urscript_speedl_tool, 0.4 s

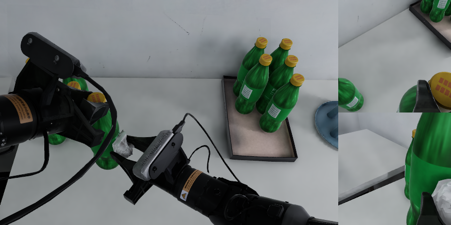R -61 473 237, -82 20 54, 55 0 84, 33. L -99 364 259, 46 64 62, 80 1 -60, 28. Camera 721, 4 83 56, 100 -5 0

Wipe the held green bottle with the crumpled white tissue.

speedl(in_tool([-0.124, -0.001, 0.030, 0.00, 0.01, 0.00]), a=5) # right
rq_move(188) # right
speedl(in_tool([0.000, 0.003, -0.001, -0.01, 0.00, 0.00]), a=5) # left
rq_move(255) # left
